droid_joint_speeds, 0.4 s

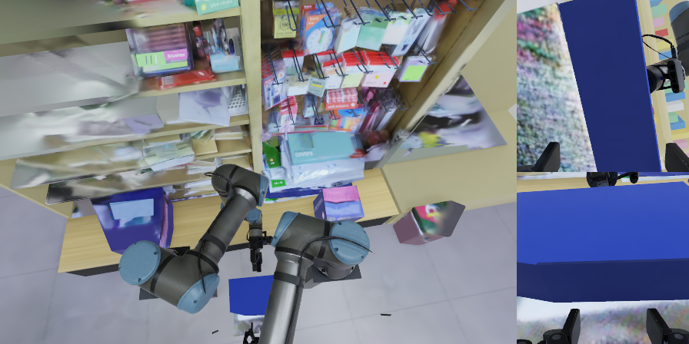R joints 69 -183 -86 -54 76 170, -201 -4 359, 82 -6 -57, -8 -100 0, 60. L joints -119 -200 -69 -85 65 100, 35 -16 350, -100 4 -8, -7 23 97, 88. Camera -154 -39 1804, 47 -2 -88, -9 -100 -2

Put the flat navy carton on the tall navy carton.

[-0.01, 0.00, -0.02, 0.03, 0.00, 0.00, 0.31, 0.00, -0.02, 0.03, -0.09, -0.02, -0.11, 0.00]
